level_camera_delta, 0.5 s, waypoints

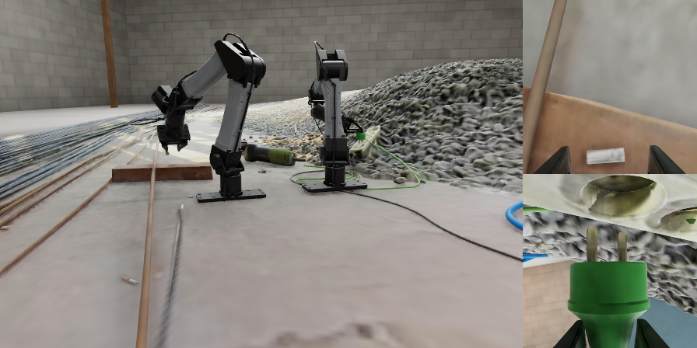R 386 149 1487, 91 41 -4, 11 -15 98, 26. L -315 192 1303, -26 72 64, 92 0 38, 40. Camera 304, 0 21 98, 100 1 0

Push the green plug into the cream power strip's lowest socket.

R495513507500499500497 L500500500500500500501
